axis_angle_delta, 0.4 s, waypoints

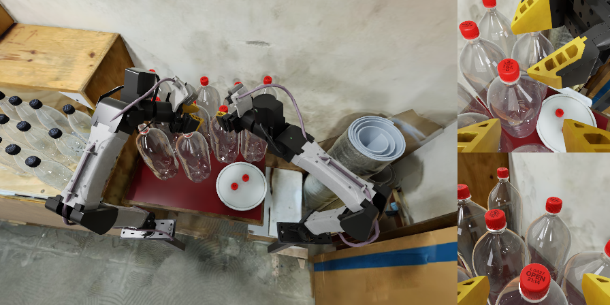R 317 2 379, 71 64 -29, 69 -72 10, 66. L 271 96 394, 33 -80 -50, -92 -40 4, 45. Camera -145 -4 913, 49 0 -87, 2 -100 1

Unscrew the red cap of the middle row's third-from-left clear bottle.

right position: 0.0 0.0 -0.1; rotation: -0.37 0.63 -0.68 0.1; gripper: 6.6
left position: 5.6 -2.9 -0.6; rotation: -0.17 -0.16 -0.97 21.5; gripper: 4.6
